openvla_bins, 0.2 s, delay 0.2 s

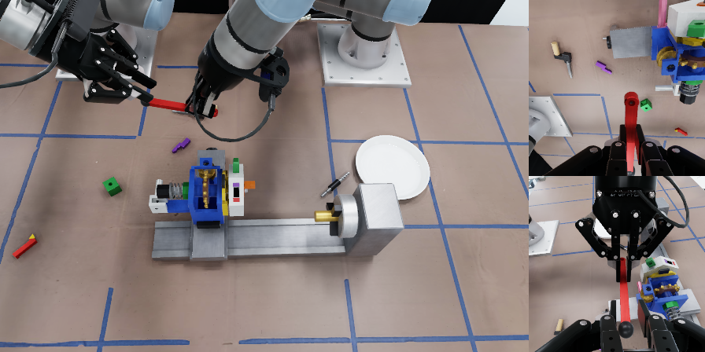R -201 -148 636, 69 35 64, -7 90 -42, 28. L -128 -127 670, -52 33 79, -7 90 -42, 12. Camera 792, 5 -49 -87

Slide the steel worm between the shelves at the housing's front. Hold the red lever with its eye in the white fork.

129 129 130 128 128 128 81 128 128 128 128 128 128 0
